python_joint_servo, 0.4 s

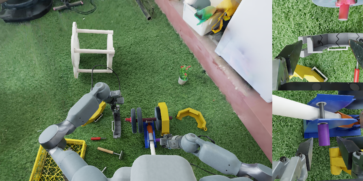R joints -47 31 -31 120 -7 -32 -36, 285 -94 206, 19 42 -89, 96 9 25, 39. L joints 7 -42 39 -82 1 33 72, 500 213 254, 1 -23 -97, -100 -9 1, 70. Camera 63 58 1472, 43 2 -90, 3 -100 -1
right.servo_j([-0.813, 0.540, -0.533, 2.100, -0.118, -0.560, -0.636])
right.gripper.move(0.039)
left.servo_j([0.117, -0.740, 0.675, -1.427, 0.017, 0.577, 1.252])
left.gripper.move(0.070)

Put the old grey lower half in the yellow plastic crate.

right.gripper.move(0.040)
left.servo_j([0.106, -0.881, 0.752, -1.212, 0.111, 0.553, 1.221])
left.gripper.move(0.064)
